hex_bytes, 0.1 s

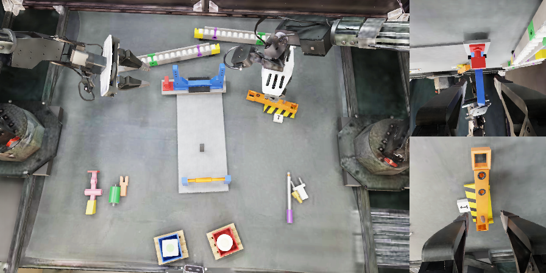R 195 715 340, 10 98 -15, 31 11 95, 40. L -143 698 378, 79 61 4, -4 -1 100, 35. Camera 784, 1 96 29, 100 -1 0

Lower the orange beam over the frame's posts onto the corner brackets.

8028068498087FC802747800800800800800800821
